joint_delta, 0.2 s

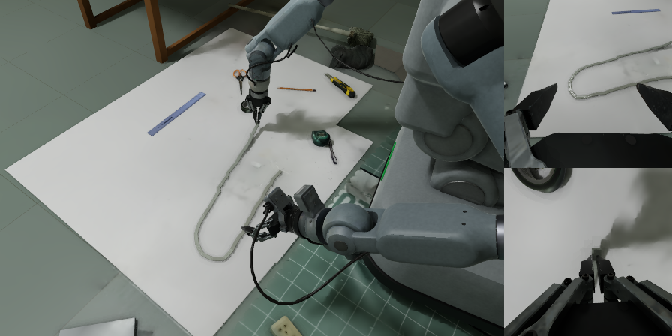R joints 4 78 -101 40 -147 6 41, 530 -161 41, -1 6 -100, -97 -25 -1, 6. L joints 117 -61 -49 -113 -24 10 17, 299 342 228, 77 -20 -60, -25 -97 0, 101. Camera 56 864 1064, 29 -59 -75, -90 -44 0

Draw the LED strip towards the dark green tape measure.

R505485497497500498502494
